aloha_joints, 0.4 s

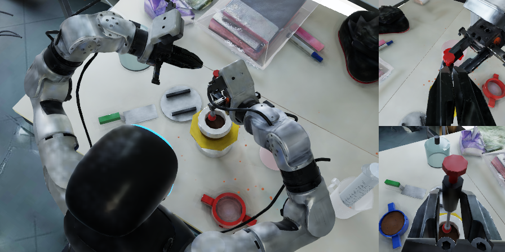R joints -76 -49 26 -12 87 66 4, 327 18 246, 43 79 -43, 88 -48 0, 17. L joints -86 69 -22 -3 -82 71 -33, 314 57 314, 39 -81 -44, -90 -43 0, 0. Camera -79 -151 927, 39 22 -89, 50 -87 0
[-1.494, 1.202, -0.382, -0.060, -1.423, 1.246, -0.574, 0.00, -1.328, -0.847, 0.451, -0.209, 1.519, 1.153, 0.065, 0.20]

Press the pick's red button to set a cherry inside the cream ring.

[-1.494, 1.046, -0.424, -0.046, -1.426, 1.220, -0.421, 0.00, -1.328, -0.846, 0.451, -0.209, 1.519, 1.153, 0.065, 0.00]
